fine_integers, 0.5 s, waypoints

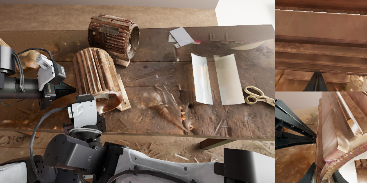R 201 205 134, 83 49 -28, 42 -86 -28, 15. L 253 253 134, 37 -64 -67, -86 -50 1, 0. Camera 52 -1 554, 45 9 -89, 10 -99 -5
20054,20546,13361,-21697,-2586,-14987,1531,25345,25349,13351,22123,-12691,9730,0

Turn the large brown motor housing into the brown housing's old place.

21373,16551,14904,-21625,-2174,-15669,0,24945,22555,14436,21409,-12041,10307,0
